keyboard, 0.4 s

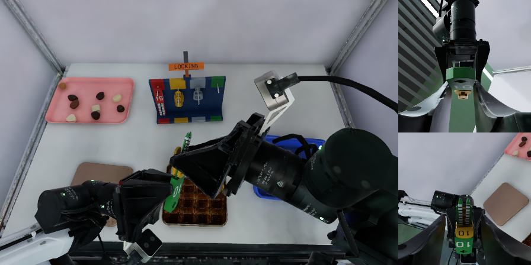R -15 307 141, -85 5 52, 42 67 62, 39. L -43 359 101, 91 -35 -23, 41 68 61, 26. Camera 737, 0 87 49, 100 0 0

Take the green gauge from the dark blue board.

R> f1 L> x26
